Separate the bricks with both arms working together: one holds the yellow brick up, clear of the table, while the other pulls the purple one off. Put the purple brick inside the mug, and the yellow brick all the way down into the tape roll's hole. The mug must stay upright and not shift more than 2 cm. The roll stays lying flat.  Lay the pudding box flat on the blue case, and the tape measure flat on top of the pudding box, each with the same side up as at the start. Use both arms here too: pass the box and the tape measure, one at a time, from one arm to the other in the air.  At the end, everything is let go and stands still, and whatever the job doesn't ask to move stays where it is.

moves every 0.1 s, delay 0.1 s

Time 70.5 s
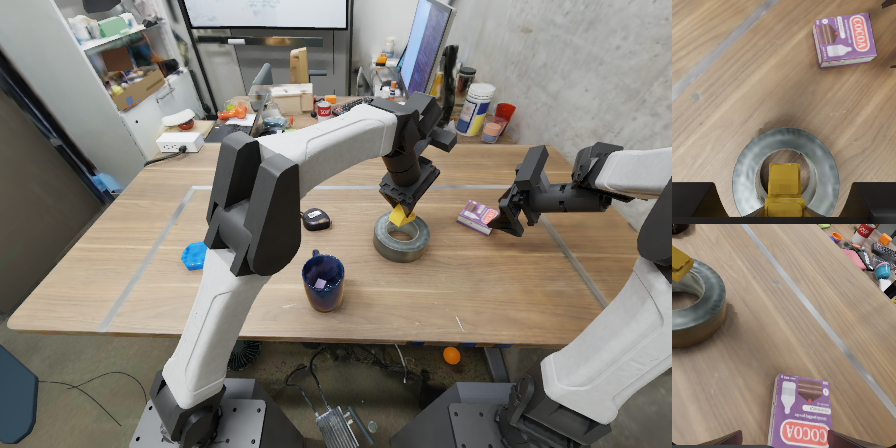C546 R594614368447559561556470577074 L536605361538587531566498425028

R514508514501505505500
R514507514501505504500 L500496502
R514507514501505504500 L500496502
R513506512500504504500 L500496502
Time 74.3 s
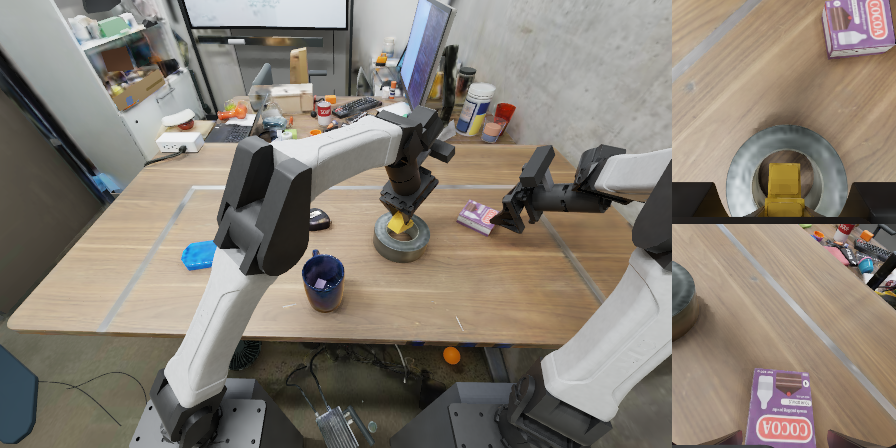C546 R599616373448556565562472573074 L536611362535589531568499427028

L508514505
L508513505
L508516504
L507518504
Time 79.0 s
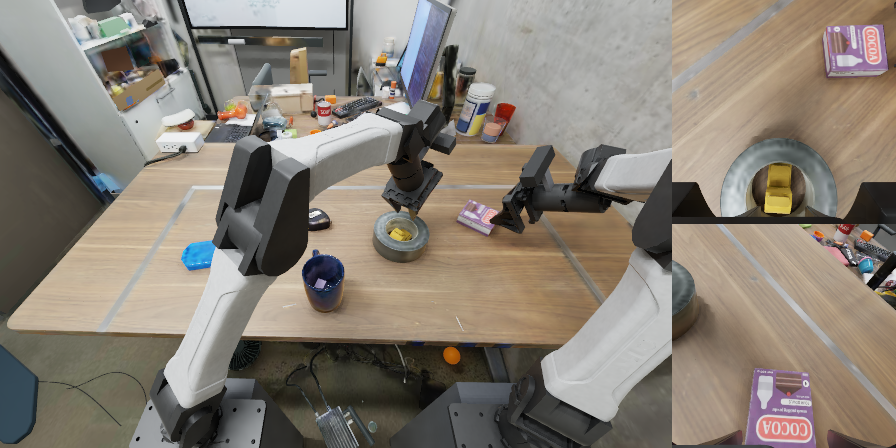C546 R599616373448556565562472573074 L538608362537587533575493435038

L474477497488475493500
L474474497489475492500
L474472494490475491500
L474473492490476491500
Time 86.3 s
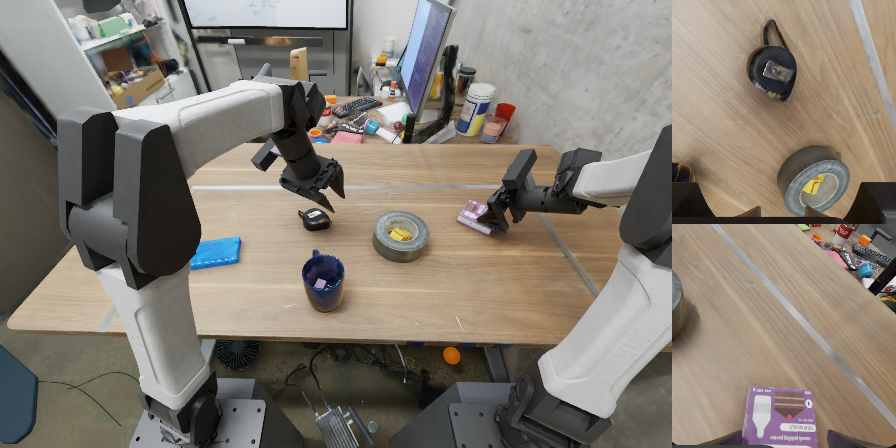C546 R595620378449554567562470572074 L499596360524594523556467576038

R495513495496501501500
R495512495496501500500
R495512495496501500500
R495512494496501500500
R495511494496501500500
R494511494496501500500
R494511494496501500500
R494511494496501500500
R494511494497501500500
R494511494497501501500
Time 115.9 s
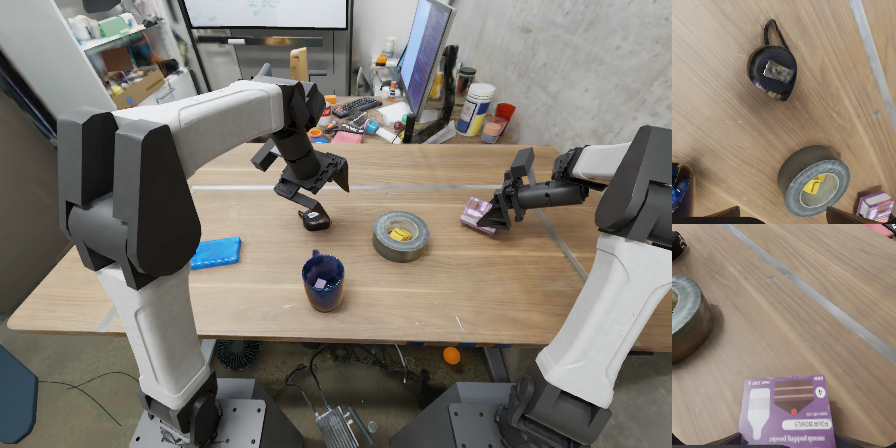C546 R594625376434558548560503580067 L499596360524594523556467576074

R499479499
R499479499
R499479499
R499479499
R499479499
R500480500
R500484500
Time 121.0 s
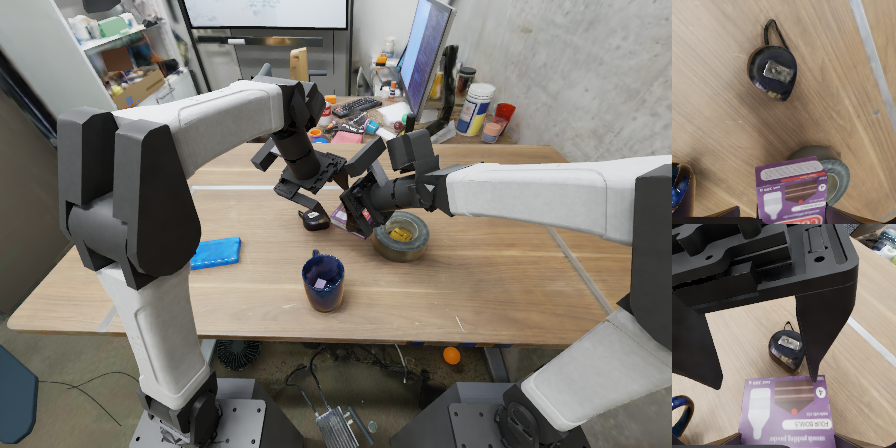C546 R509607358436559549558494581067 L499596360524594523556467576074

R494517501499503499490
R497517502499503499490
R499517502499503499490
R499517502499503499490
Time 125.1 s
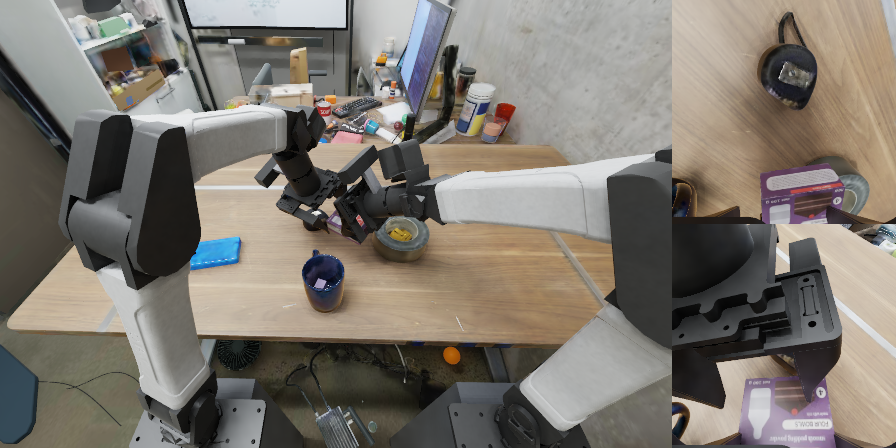C546 R507611358438560551560494580067 L498606359524595521556469577074

L505495506504501497500
L504495505504501497500
L504495505504501497500
L504496504503501497500
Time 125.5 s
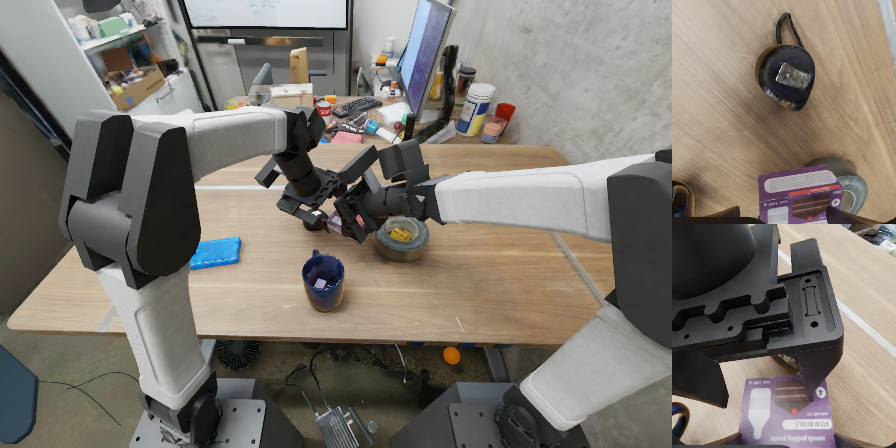C546 R507611358438560551560494580067 L498606359525594522555468577074

L503496503503501498500
L503496503503501498500
L503496503503501498500
L503496503503501498500
L503496503503501498500
L503496503503501498500
L503496502503501498500
L502496501
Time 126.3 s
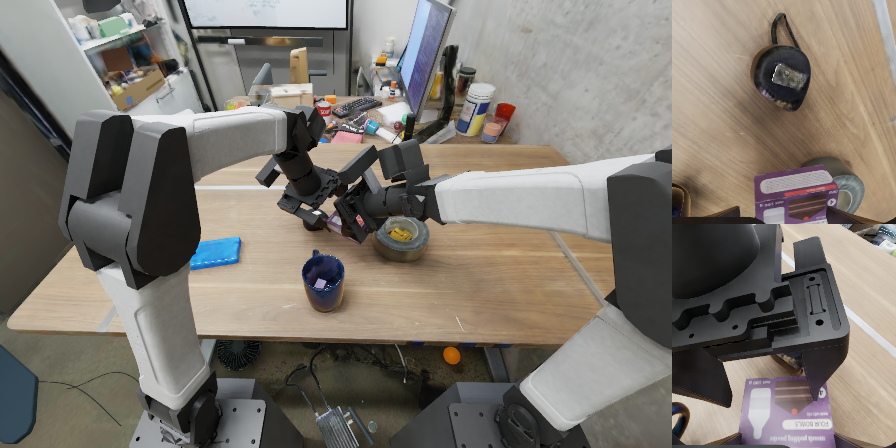C546 R507611358438560551560494580067 L499606360526594523555466576074

L501496501
L501495500
L501495500
L501495500
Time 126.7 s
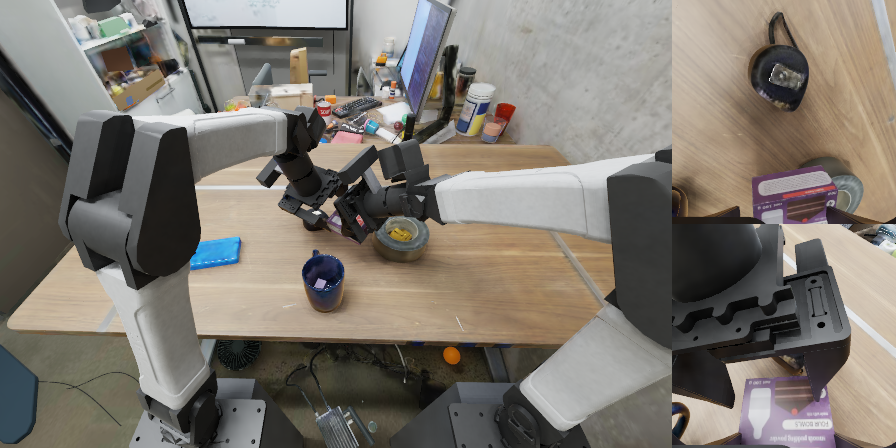C546 R507611358438560551560494580067 L499606360526594523555466576074

L501495500
L500495500
L500495500
L500495500
L500495500
L500495500
L500495500
L500496500
L500498500
hold
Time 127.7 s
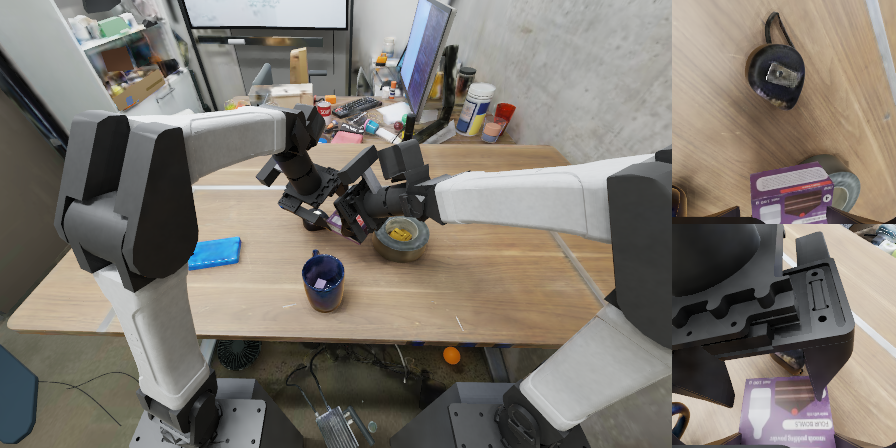C546 R507611358438560551560494580067 L499605360527593525555464575074

hold
L502501502
L503501504
L505500506
L506500508499500501500
L508500511498500501500
L508502512497500501500
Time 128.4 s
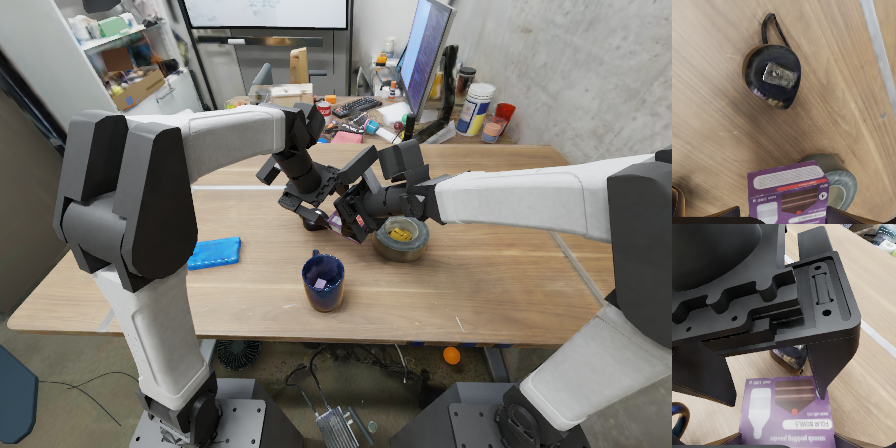C546 R507611358438560551560494580067 L500602362528592527555461574074

L506510507492500505500
L504519501486500508500
L502522497482500511500
L501522493480501513500
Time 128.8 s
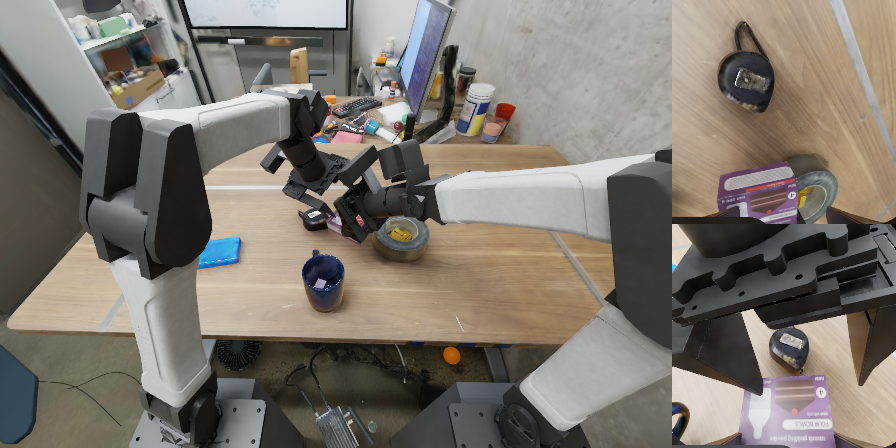C546 R507611358438560551560494580067 L502601367528592526555462574074

L499522489479501515500
L497523486479501516500
L494526483480501515500
L492528481482501514500
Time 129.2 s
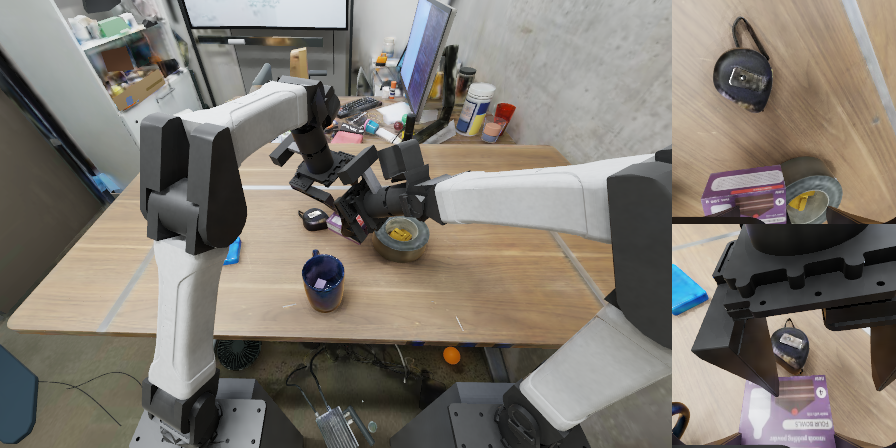C546 R507611358438560551560494580067 L504602369521597514558476577074

L491527481484500513500
L492525483488500511500
L493523485491501509500
L493523485492501507500
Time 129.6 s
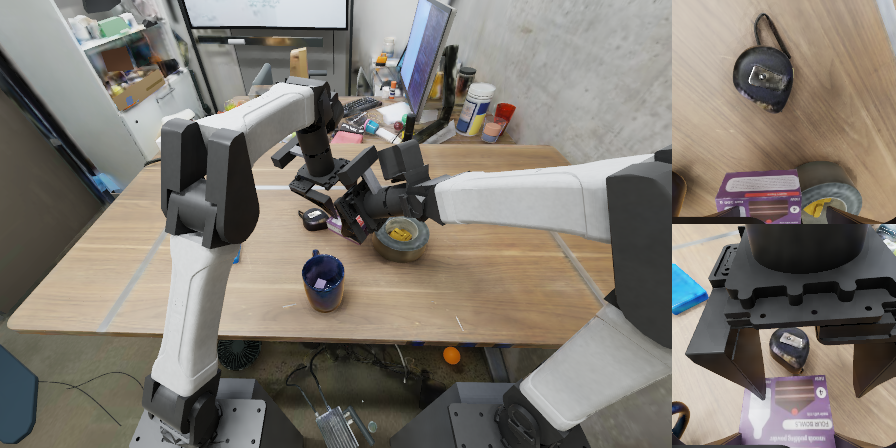C546 R507611358438560551560494580067 L503604367517598507559484579074

L494523486493500507500
R500497501 L495520488494500507500
R499492504 L496513493496500506500
R499490505503500502490 L497510495497500505500
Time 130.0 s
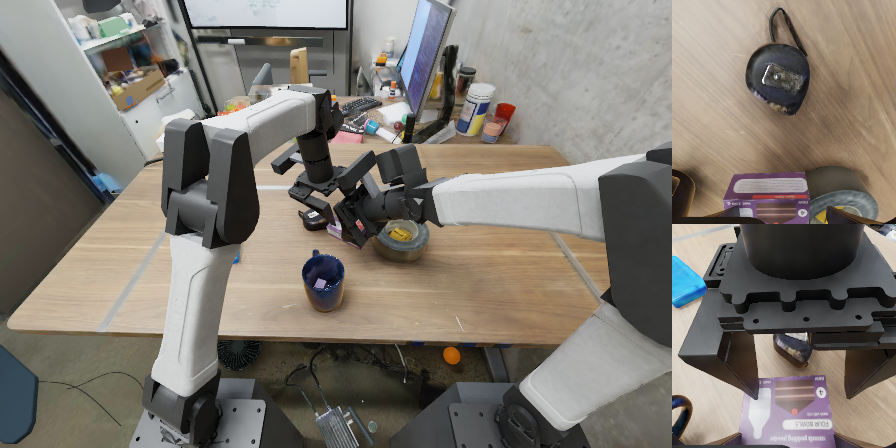C546 R507613356439562549559495580067 L502607364515599503560488579074

R499490505503500502490 L497510495497501505500
R499490505503500502490 L497510495497500505500
R498490504503500502490 L498510495497500505500
R498490504503500502490 L498510495497501505500
R498490504503500502490 L497510495497500505500
R498490504503500502490 L498510495497501505500
R498490504503500502490 L497510495497500505500
R498490504503500502490 L497510495497500505500
R498491504502500502490 L498510495497501505500
R498491504502500502490 L498510495497501505500
R498491503 L498510495497500505500
R498491503 L498510495497500505500
R498491504 L498510495497500505500
R498491503 L498510495497501505500
R498491504 L498510495497500505500
R498491503 L498509495497500505500
R498491503 L498509495497500504500
R498491503 L498509495497500504500
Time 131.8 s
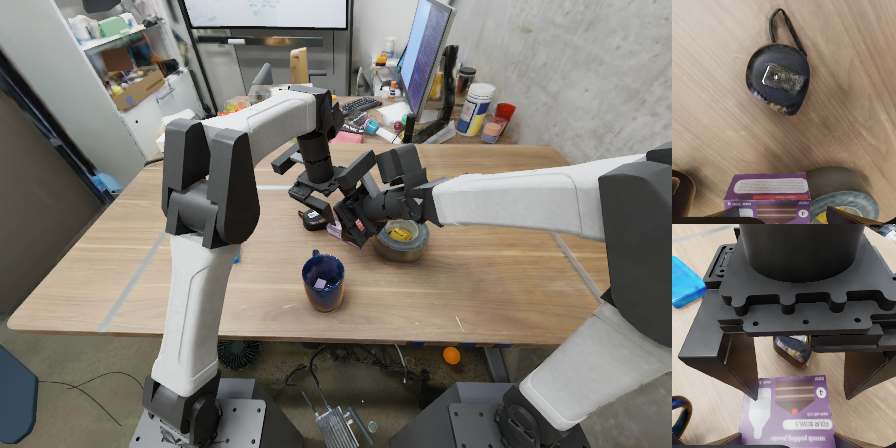C546 R507613356439562549560495580067 L502608364514599504560489579074

R498491503 L497509495497500504500
R498491504 L498509495497500504500
R498491503 L498509495497500504500
R498491503 L498509495497500504500
R498491503 L498509495497500504500
R498491503 L498509495497500504500
R498491503 L498509495497500504500
R498492503 L497508495497500503500
R498492503 L497508496497500503500
R499492503 L497508496496500502500
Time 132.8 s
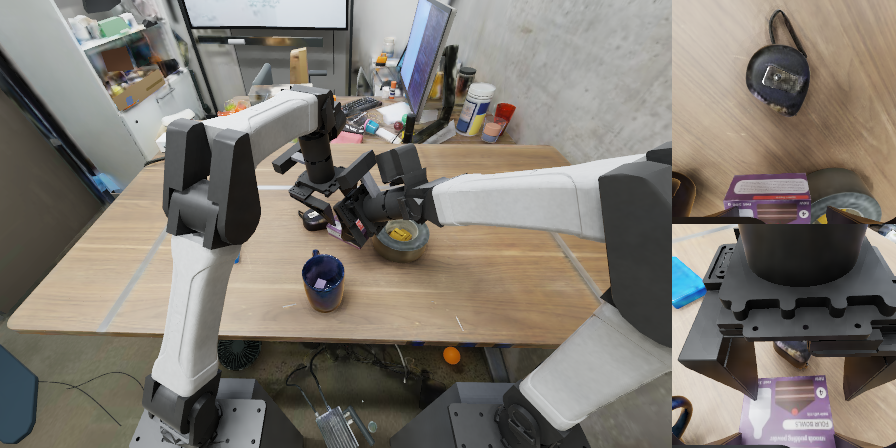C546 R507613356439562549560495580067 L502608364513599504561489579074

R499492503 L497508496496500502500
R498492503 L498508496496500502500
R498492503 L498508496496500502500
R498492503 L497508496496500502500
R499492503 L498508496496500502500
R499492503 L498508496496500502500
R499491504505500500490 L498508496496500502500
R500490505507500498490 L498508496496500502500
R501490507510500496490 L498508496496500502500
R503489509513500493490 L498508496497500502500
R505488511514501493490 L498507497497500502500
R507488513513501495490 L498506497497500502500
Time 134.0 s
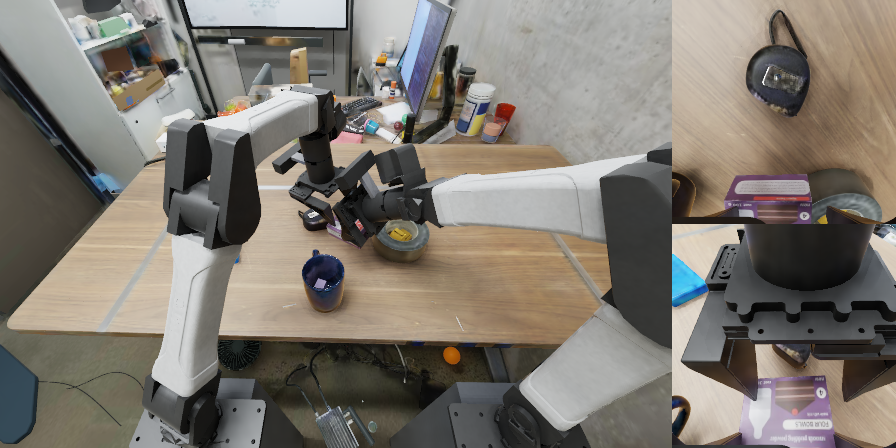C546 R507613357440562550559492580067 L502608364512599504561489579074

R507489512511501496490 L498506497497500501500
R507490513509501498490 L499506497
R508489515509501498490 L499506497
R509489516508501499490 L499506497
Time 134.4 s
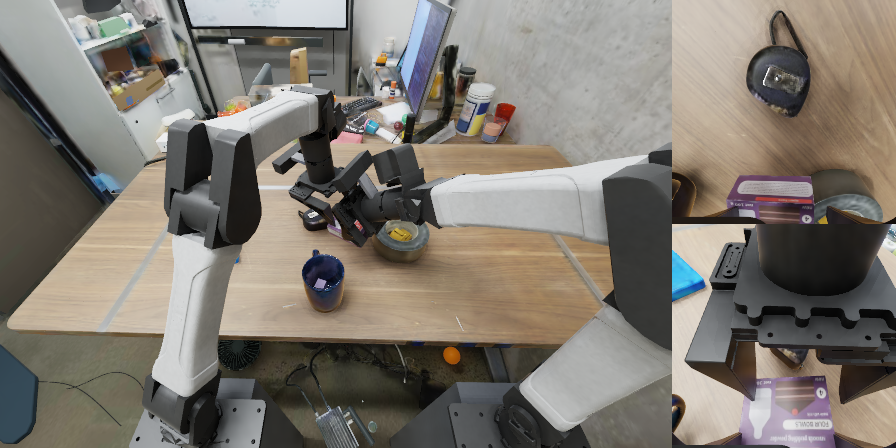C546 R507613357442562552558488580067 L502608364512599504561490579074

R509489518507501499490 L499505497
R508490517506501501490 L499505498
R505490515504500502490 L499505498
R502492511504500501490 L499504498
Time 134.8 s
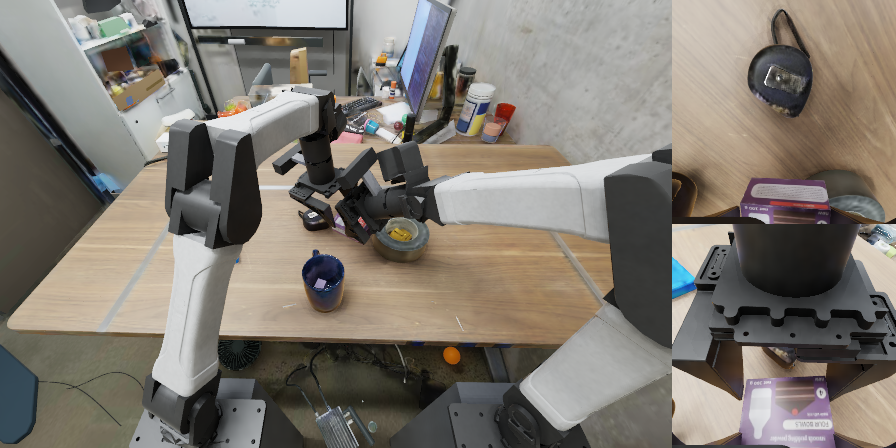C546 R509612359442562553559487580067 L502609364512599503561491579074

R503493511504501500490 L499502498
R504495511504501499490 L499502498
R504495511504501499490 L499502498
R505496511504501499490 L499502498
R505496510504502499490 L499502498
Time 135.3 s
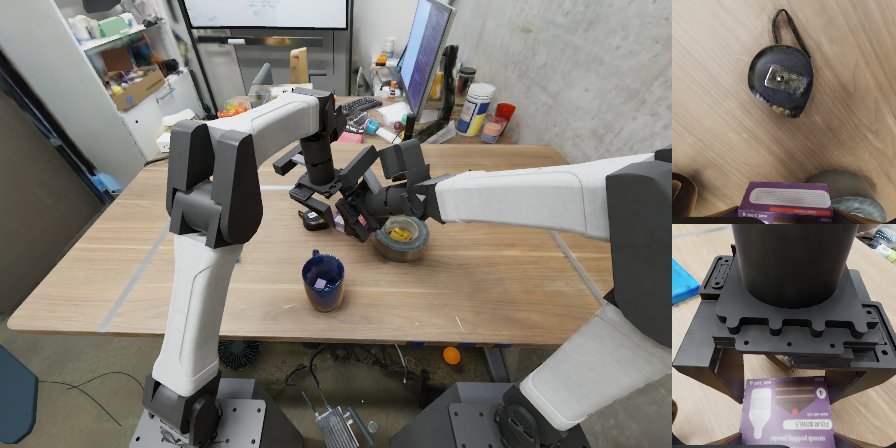C546 R508611359440560552558488580067 L502609364512599503561491579074

R505497510504502498490 L499502498
R505497510504502498490 L499502498
R505497510504502498490 L499502498
R505497510504501498490 L499502498
R505497510504501498490 L499501498
R505497510504501498490 L499501498
R505497510504502498490 L499501498
R505497510504502498490 L499501498
R504497509504501498490 L499501498
R504497509504501499490 L499501499
R504497509504501498490 L499501498
R504497509504501498490
R505497509504501498490
R505497509504501498490
R505497509504501498490
R505498509504501498490
R504498509504501498490
R504498509504501498490
R504498509504501498490
R503498507502501500490
R501498504500501501490
R499499502499501502490
R497499499497501503490
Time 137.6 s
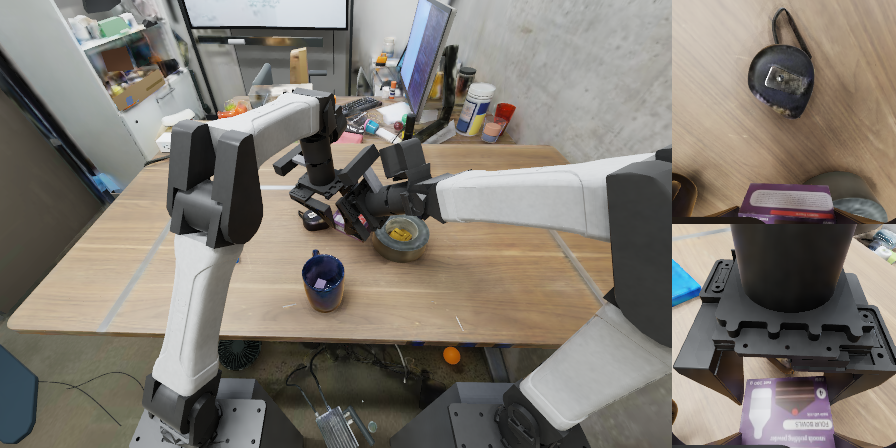C546 R508611360439560552558488581067 L502610364511599502561491579074

R496500498496501503490
R495500496496501503490
R495502494496501503490
R496504494496501502490
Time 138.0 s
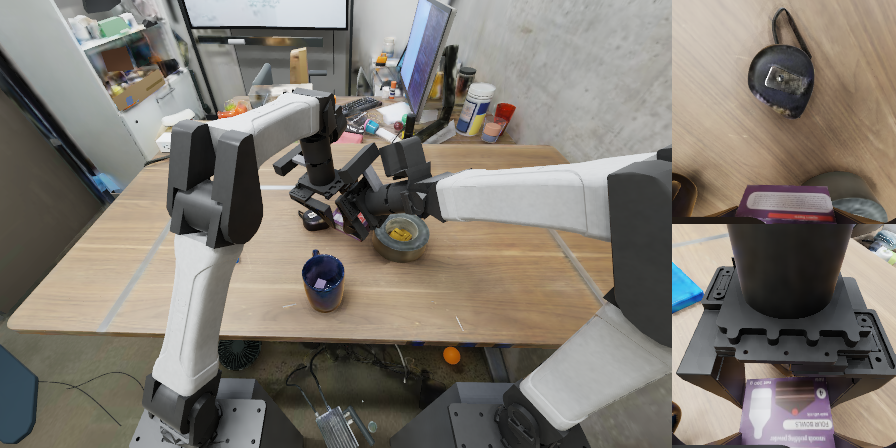C546 R508610360438559552559490581067 L502610364511599502561491579074

R497504494496501501490
R497504494497501501490
R497504494
R497504495
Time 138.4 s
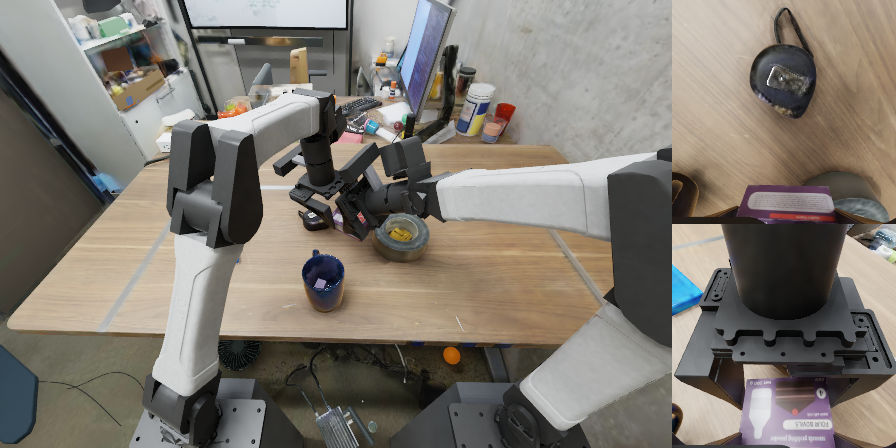C546 R507610359438559552559492580067 L502610364511599502561492579074

R497504494
R497504494
R497504494
R497504495
R497504495
R497504495
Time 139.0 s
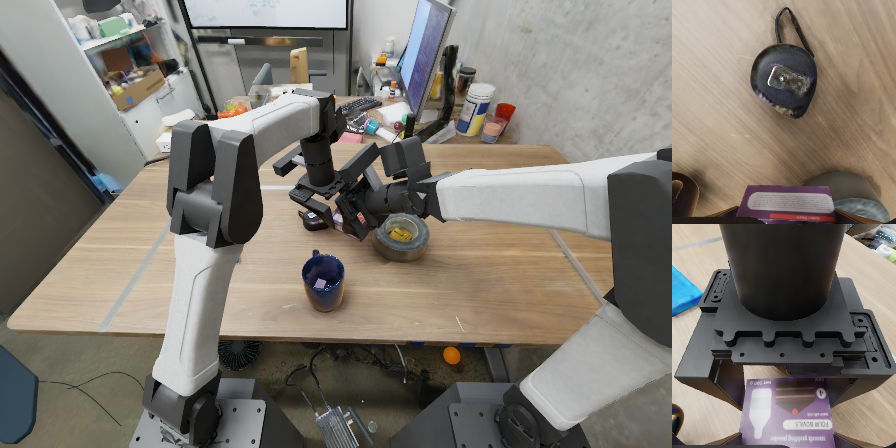C546 R507610359438559552560492580067 L502610364511599501561492579074

R498503495
R498504495
R498504495
R498504495
R498504495
R498504495
R498504496
R499504496
R499504496
R499504496
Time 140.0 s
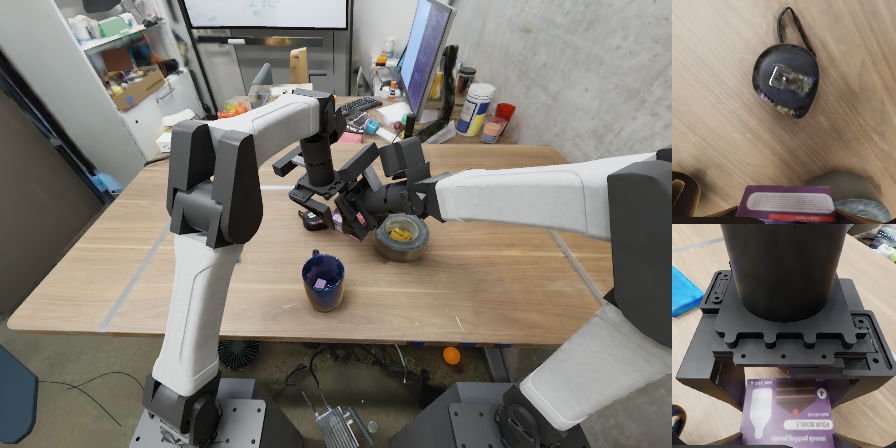C546 R507610359438559551560493580066 L502610363511599501561493579074

R499504496 L501499502
R500504497
R500504497
R500504497 L500500502
R500503497 L500499502
R500503497 L501500502501500500460
R501504497 L501500502501500500460
R501504497 L501500502501500500460
R501504498 L501499502501500500460
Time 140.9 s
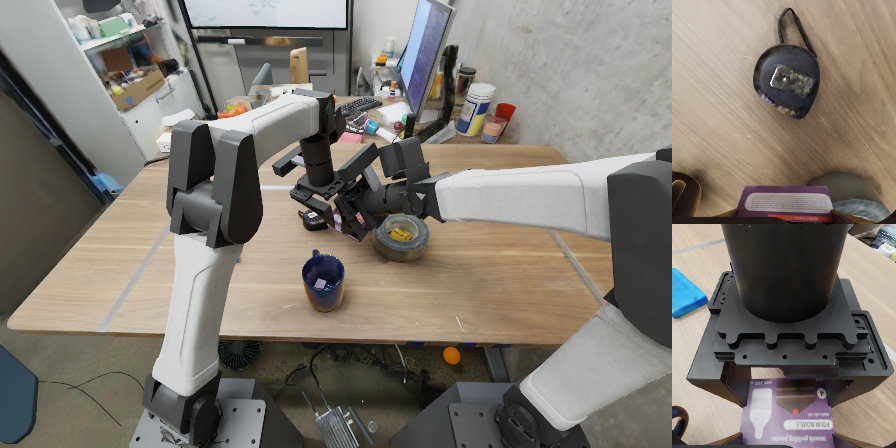C546 R506610359438559551560494580065 L501610363511599501561493579064

R501504498 L501499502501500500460
R501504498 L501499502
R501503498 L501499502
R501504497 L501499502
R502503498 L502499502
R502504498 L502499502
R502504498 L502499502
R501504498 L502499502
R501504498 L502499502
R501504498 L502499502
R501504498 L501499502
R502503498 L501499502
R502503498 L501499502
R502503498 L501499502
R501504498 L501499502
R501503498 L501499502
R501503498 L501499502
R502503498 L501499502
R502503498 L501499502
R502503498 L501499502
R502503498 L501499502
R502503498 L501499502
R501503498 L501499502
R501503498 L501499502
R501503498
R502503498
R501503498499499499514
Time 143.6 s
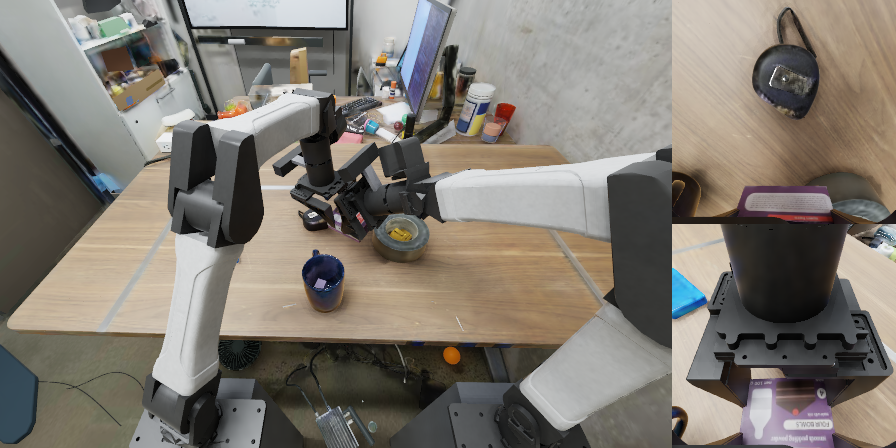C546 R507610359438559551560494580065 L502610363511599501561493579064

R501503498499499499510
R501503497499499499510
R501504496
R501505496 L501497501
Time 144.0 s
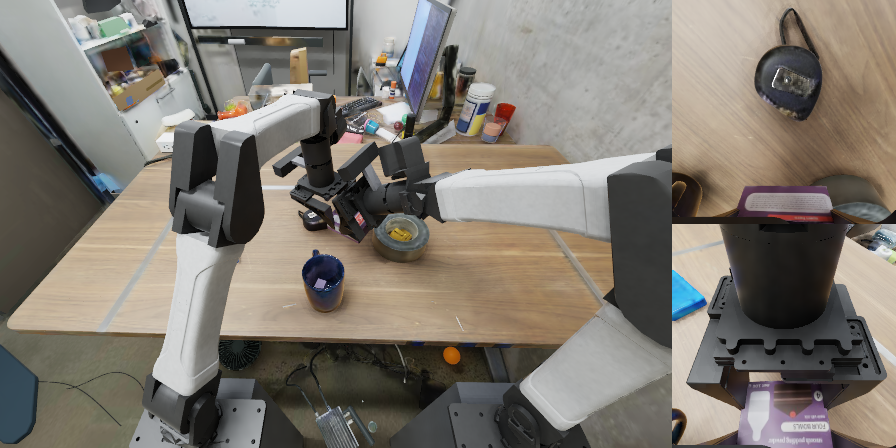C546 R506609359438558552560493580075 L501611363510600500561494579064

R501505496 L501497501
R502505495 L501497500
R506501491 L501497500
R511497487 L501497500
R518492482498499499500 L502497500
R524490477496499498500 L501497500
R528496475494499497500 L487496503501496498490
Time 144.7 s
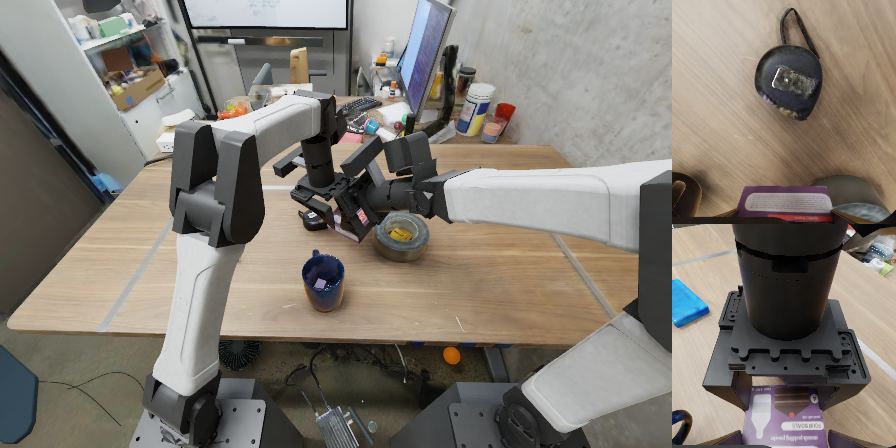C546 R508602359437553556561489579075 L501611363509600500561494579064

R527504472491499496500 L473494507500492498490
R515523472487498496500 L460494508500488498490
R505538475484498496500 L451488511502485497490
R499545480483498497500 L452484510503485497490
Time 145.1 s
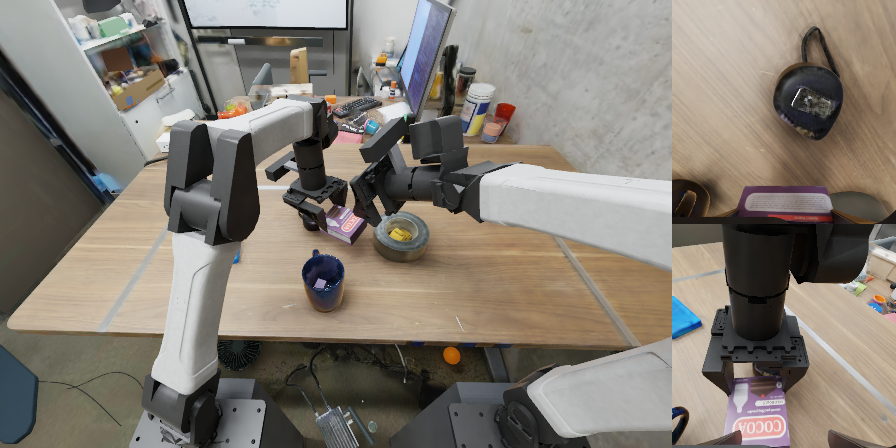C546 R514594358438549561563485576075 L494614363507600496556500583064

R490552489484500498500 L457479510506486496490
R483557499485501499500 L460477509508486496490
R477561504485502500500 L461479507508486497490
R474560507486503500500 L461482506508486497490
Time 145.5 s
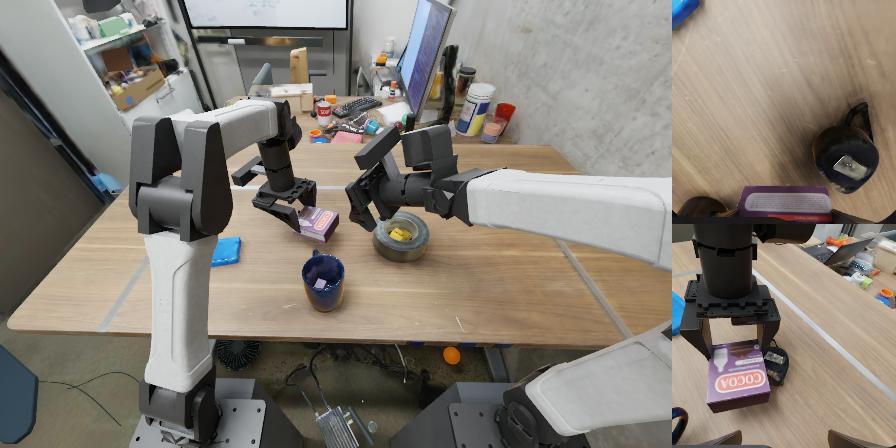C546 R510600359437551559563488577075 L478614363507599492543504590064

R474553512488504501500 L459485507508484497490
R473546516491505502500 L459487506508484498490
R473537519492505503500 L458487505508484498490
R473530519494506504500 L458487504509484499490
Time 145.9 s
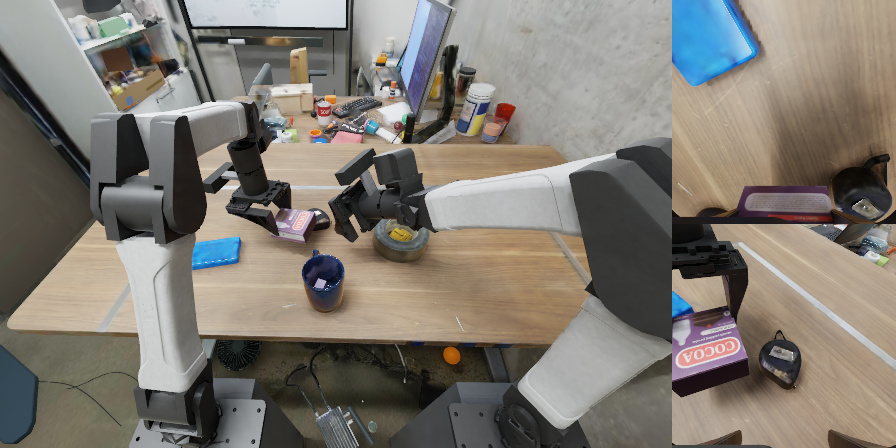C546 R502615364439554558566494575075 L463614362508599491528507596064

R475527518494505504500 L459487503509485499490
R483524510493504503500 L458487502509485500490
R491523502492503501500 L457488501509485500490
R497523496491502499500 L458489500509485501490
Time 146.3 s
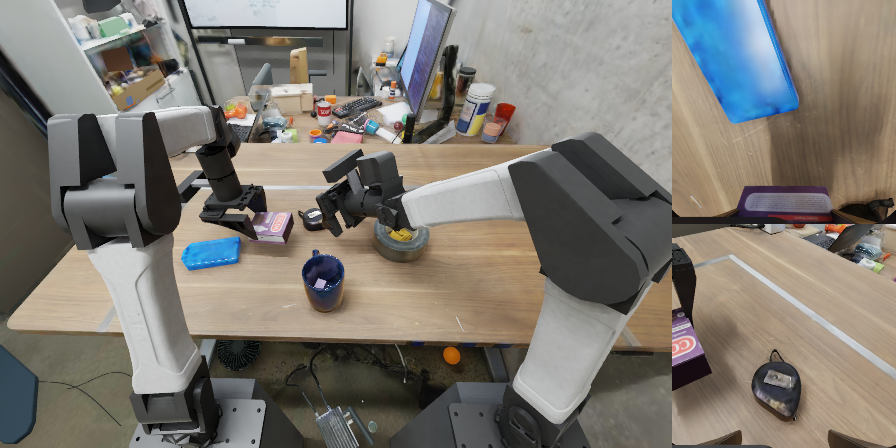C546 R496616370438549561569496572075 L450615359509599491514508599064

R498523494491501498500 L458489498508485501490
R498524493491500498500 L461489499508485502490
R498524493491500498500 L465489499509486502490
R498524492491500498500 L470489500509488502490
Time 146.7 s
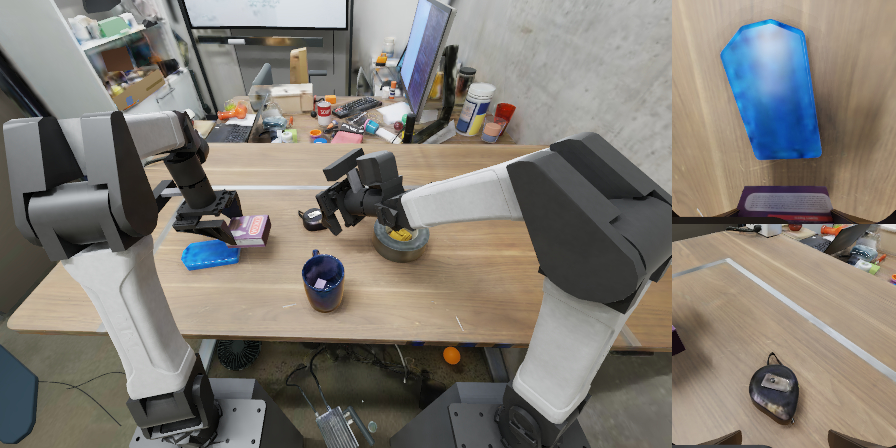C546 R496615371439549562569496572075 L439615356509599491501509600064

R498525492491500498500 L476489501509490502490
R498525492490500497500 L479489504509491502490
R499526491490500497500 L483490504509492502490
R499526491490499497500 L485490504509493502490
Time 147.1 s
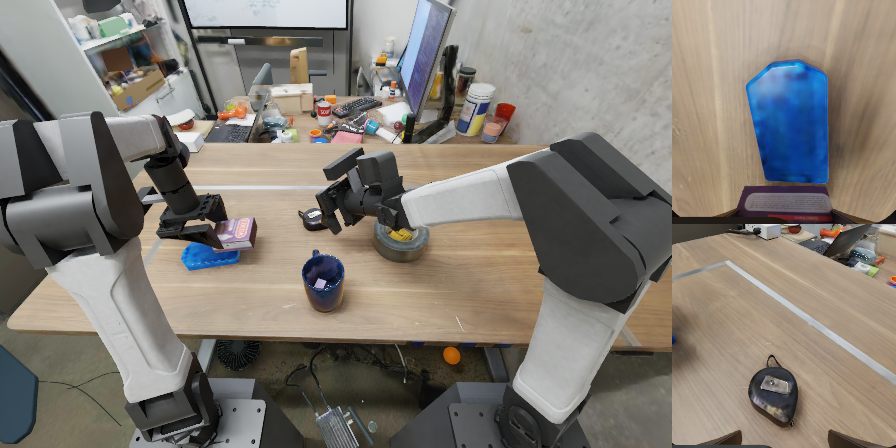C546 R496615371439548563570495572075 L432616354509599491493510599064

R498527491490499497500 L486489504509493502490
R498527491490499497500 L486489505509494503490
R498527491490499497500 L486489505509494503490
R499527491490499497500 L486489505508493503490
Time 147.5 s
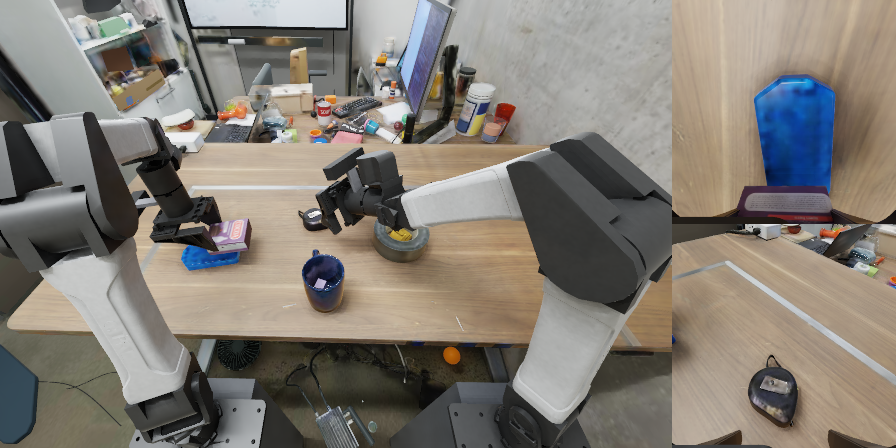C546 R496615371439548563570495572075 L429616353509599491489510599064

R499526491490499497500 L488489505508494502490
R499525490490499497500 L491489506508495502490
R499522490491500498500 L493488506508496502490
R499521491491500498500 L495488506508497502490
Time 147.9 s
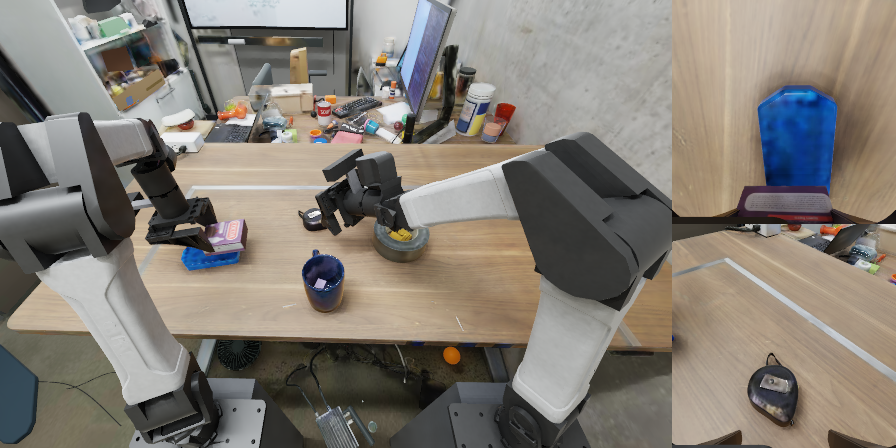C546 R496616371439549562570496572075 L427616352509599491486510599064

R499522491491499497500 L495488506508497502490
R500522491491499497500 L495488506509497502490
R500522491491499497500 L495488507509497502490
R500522490491499497500 L495488507509497502490
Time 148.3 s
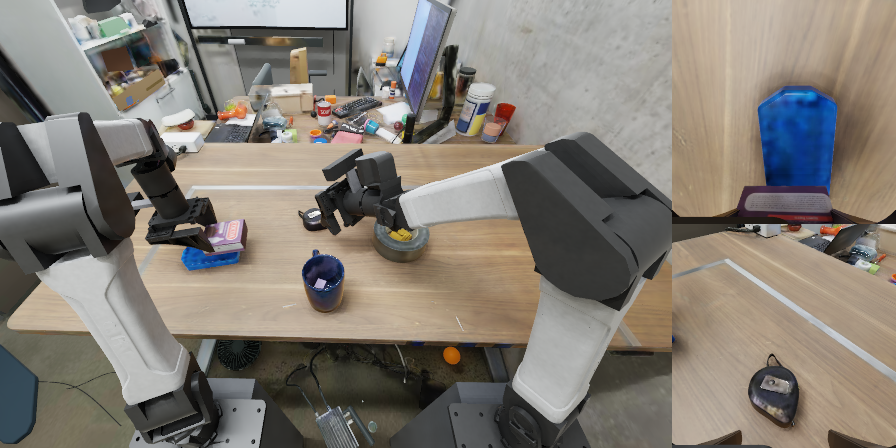C546 R496616371439548562570496572075 L427616352509599491486510599064

R500522490491499497500 L495488507509497502490
R501522491491500497500 L495488507509497502490
R501522491491500497500 L495488507509497502490
R500522491491499497500 L495488507509497502490
R500522490491499497500 L495488507508497502490
R500522490491499497500 L495489507507497502490
